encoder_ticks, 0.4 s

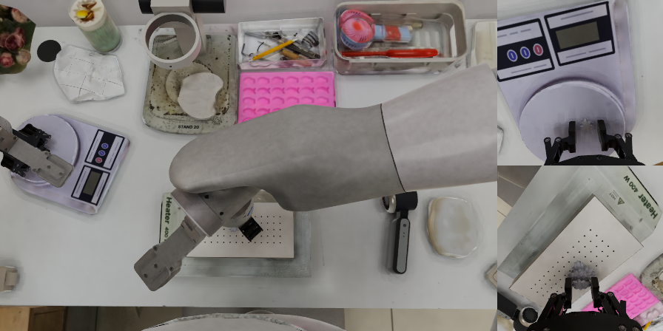R joints 112 10 -109 -116 45 50 52, 234 33 183, 0 0 -100, 73 69 0, 23. L joints -99 68 131 -86 0 -13 -58, 370 428 54, 0 -1 -100, -88 47 0, 27. Camera 146 -9 878, 24 4 -97, 0 -100 -4
3327,2163,805,724,2562,2618,2639,23,916,2825,3533,1069,2052,1900,1393,27

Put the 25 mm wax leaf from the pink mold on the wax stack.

3322,2157,790,726,2570,2612,2620,19,960,2827,3491,1077,2066,1902,1392,27
